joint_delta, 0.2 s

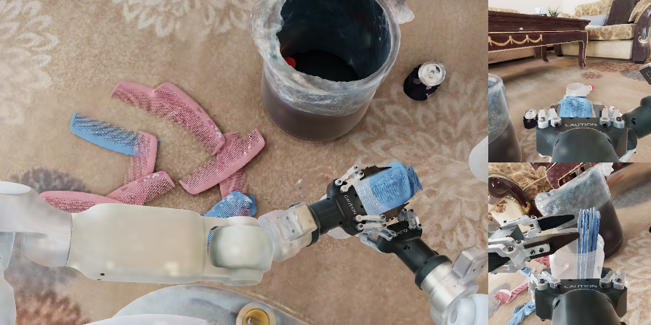R joints -63 66 11 69 31 -6 -45, 426 -81 153, 48 79 -37, 62 -61 -50, 86. L joints 41 -63 46 -87 -29 -7 -24, 442 -119 240, 72 -63 -28, -67 -74 -4, 65. Camera 107 6 1215, 26 12 -96, 41 -91 0

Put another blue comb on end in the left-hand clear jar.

R500500500500500500500459 L500500500499499501500501
